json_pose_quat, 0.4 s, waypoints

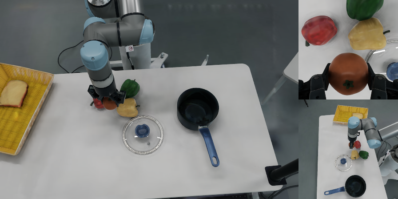R 498 178 128, 0 0 -100, -25 97 0, 58. Camera 826 532 994, -41 -23 -88, -45 89 -2
{"arm": {"position": [0.498, 0.178, 0.128], "rotation": [0.000, -0.124, 0.992, -0.001], "gripper": 0.058}}

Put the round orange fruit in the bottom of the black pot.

{"arm": {"position": [0.425, 0.319, 0.127], "rotation": [0.000, -0.124, 0.992, 0.000], "gripper": 0.018}}
